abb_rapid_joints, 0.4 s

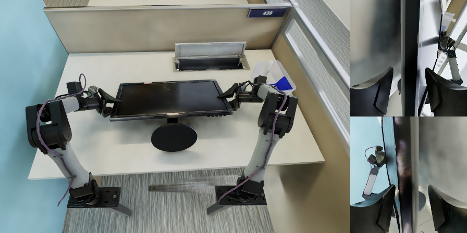R joints -16 131 93 -40 -63 25, 448 -275 77, 34 83 -44, -35 -32 -88, 56. L joints 14 113 67 -14 56 -42, 414 255 84, 47 -73 -49, 36 -34 87, 55. Camera -134 -8 870, 52 -3 -85, -2 -100 2
T_ROB_R: MoveAbsJ [-15.8,130.7,93.3,-40.5,-63.4,25.0], vmax, fine, tool0;
T_ROB_R: g_MoveTo 56.1;
T_ROB_L: MoveAbsJ [14.1,112.9,67.3,-14.5,55.6,-41.6], vmax, fine, tool0;
T_ROB_L: g_MoveTo 55.3;

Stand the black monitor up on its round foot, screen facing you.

T_ROB_R: MoveAbsJ [-16.0,128.2,93.3,-39.6,-60.5,24.9], vmax, fine, tool0;
T_ROB_R: g_MoveTo 0.0;
T_ROB_L: MoveAbsJ [13.6,113.1,67.4,-14.2,55.9,-42.5], vmax, fine, tool0;
T_ROB_L: g_MoveTo 0.0;
